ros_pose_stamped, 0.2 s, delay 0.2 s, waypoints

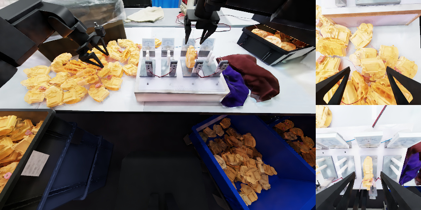R 657 -123 710, 10 1 -100, 0 -100 -1, 59. L 647 283 632, 1 -43 -90, -100 3 -2, 87. Base. Camera 219 27 935, 50 0 -86, 0 -100 0
right_pose: {position: {x: 0.6568, y: -0.1226, z: 0.7102}, orientation: {x: -0.999, y: 0.000, z: -0.049, w: 0.005}}
right_gripper: {position: 0.0588}
left_pose: {position: {x: 0.6472, y: 0.2829, z: 0.6319}, orientation: {x: 0.679, y: -0.700, z: 0.161, w: 0.152}}
left_gripper: {position: 0.0869}
base: {forward: 0.0000, left: 0.0000, turn_left: 0.000}

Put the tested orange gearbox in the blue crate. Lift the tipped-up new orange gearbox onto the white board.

right_pose: {position: {x: 0.6567, y: -0.1226, z: 0.6900}, orientation: {x: -0.999, y: 0.000, z: -0.049, w: 0.005}}
right_gripper: {position: 0.0594}
left_pose: {position: {x: 0.6386, y: 0.2800, z: 0.6159}, orientation: {x: 0.686, y: -0.696, z: 0.142, w: 0.158}}
left_gripper: {position: 0.0881}
base: {forward: -0.0002, left: 0.0000, turn_left: 0.000}
